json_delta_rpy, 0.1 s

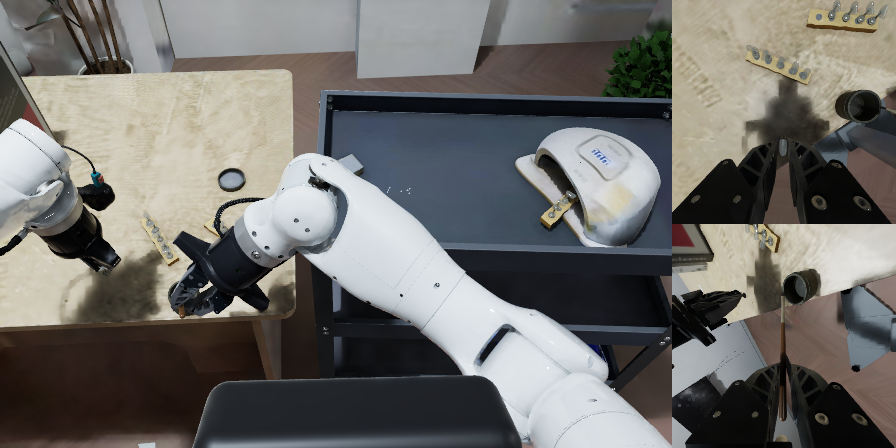R 365 211 130, -19 71 -68, -35 -70 -63, 4. L 462 357 76, 8 -7 -99, -55 -83 1, 8. Camera 4 12 832, 58 -2 -82, -2 -100 1

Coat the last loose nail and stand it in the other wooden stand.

{"right": {"grip": 0.00}, "left": {"position": {"x": 3.9, "y": -11.9, "z": 3.4}, "rotation": {"roll": -0.3, "pitch": 0.8, "yaw": 5.5}, "grip": 0.02}}
